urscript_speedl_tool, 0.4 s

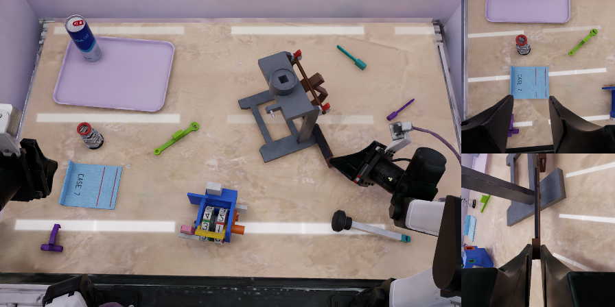R 232 859 323, -62 33 71, 60 78 17, 9. L -342 621 235, 6 57 82, 100 0 -8, 40. Camera 907, -2 93 37, 100 2 0

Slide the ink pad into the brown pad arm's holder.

speedl(in_tool([0.014, 0.016, 0.012, -0.03, 0.03, 0.04]), a=5) # right
rq_move(255) # right
speedl(in_tool([0.000, 0.000, 0.000, 0.00, 0.00, 0.00]), a=5) # left
rq_move(135) # left
